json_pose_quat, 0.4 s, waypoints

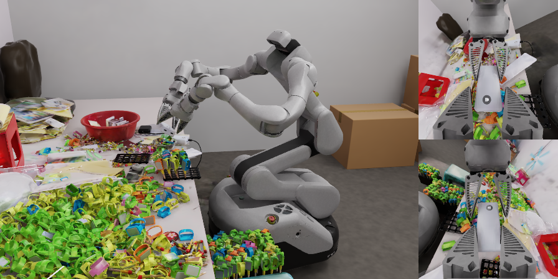R 535 -133 232, 46 59 -67, 86 -12 49, 70. L 537 -84 241, 33 -65 -69, -86 11 -50, 94. Camera 972 1692 839, -32 -88 -34, -94 34 0
{"right": {"position": [0.535, -0.133, 0.232], "rotation": [0.038, -0.628, -0.663, -0.406], "gripper": 0.070}, "left": {"position": [0.537, -0.084, 0.241], "rotation": [0.066, 0.544, -0.741, 0.388], "gripper": 0.094}}

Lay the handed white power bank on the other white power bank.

{"right": {"position": [0.517, -0.204, 0.214], "rotation": [0.060, -0.710, -0.576, -0.401], "gripper": 0.059}, "left": {"position": [0.521, -0.039, 0.270], "rotation": [0.064, 0.549, -0.737, 0.389], "gripper": 0.096}}
